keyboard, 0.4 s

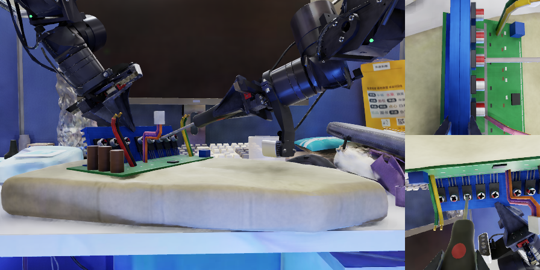R 35 -14 486, -79 36 50, -56 -9 -82, 26. L -135 13 521, 52 80 29, 80 -34 -49, 16. Camera 123, 0 5 100, 100 0 0

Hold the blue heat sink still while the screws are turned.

R> a2 w1 i31 q13 l21 x26 L> s1 x16
